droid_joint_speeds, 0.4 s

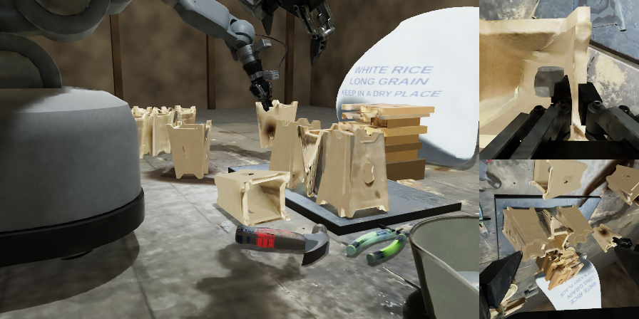R joints 1 -17 -80 121 -96 15 24, 259 -273 339, 36 62 -69, -36 78 51, 99. L joints 11 -43 39 -47 -17 9 54, 579 375 167, 23 -34 -91, -89 -44 -7, 7. Camera -80 -835 298, 40 89 -21, 91 -41 0

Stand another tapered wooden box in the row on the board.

[0.00, 0.00, 0.00, 0.00, 0.00, 0.00, 0.00, 0.02, 0.11, 0.15, 0.02, -0.51, 0.00, 0.17, -0.12, 1.00]
